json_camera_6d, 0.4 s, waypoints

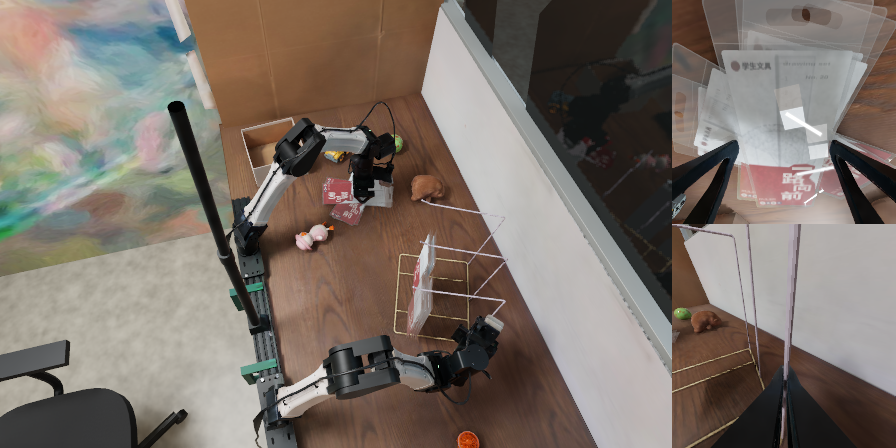R 385 242 1133, 60 -58 55, 79 53 -31, 3. L 86 -115 1503, -1 53 85, 4 85 -53, 91. Camera 1240, 0 -52 -85
{"right": {"position": [0.385, 0.242, 1.133], "rotation": [0.110, -0.618, -0.778, 0.789, 0.530, -0.310], "gripper": 0.003}, "left": {"position": [0.086, -0.115, 1.503], "rotation": [0.999, -0.028, 0.033, 0.041, 0.848, -0.529], "gripper": 0.091}}

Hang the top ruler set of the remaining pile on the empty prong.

{"right": {"position": [0.385, 0.242, 1.133], "rotation": [0.109, -0.618, -0.778, 0.789, 0.530, -0.310], "gripper": 0.000}, "left": {"position": [0.086, -0.114, 1.505], "rotation": [0.999, -0.027, 0.034, 0.041, 0.848, -0.528], "gripper": 0.073}}
